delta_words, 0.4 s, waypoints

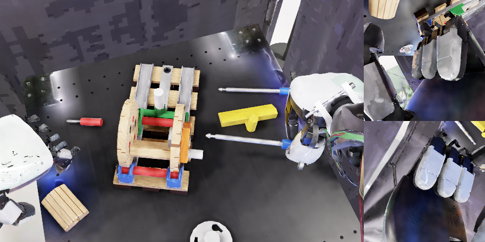R 166 587 289, -51 86 -2, -12 -10 -99, 11, tips 33 88 69, 33 51 73, 25 75 6, 39 75 -6, 52 74 -22. L -207 609 231, 34 93 -10, 54 -11 84, 59, tips 21 -110 72, 20 -27 74, 23 -72 9, 39 -70 -3, 56 -67 -12. Camera 698, 0 87 49, 100 0 0

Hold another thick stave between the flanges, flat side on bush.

R right 0 tipaway 0 close 11t500500500i500500500 L right 9 down 45 near 1 tipnear 2 cw 12 tipleft 8 open 6t500500500i500500500m500500500
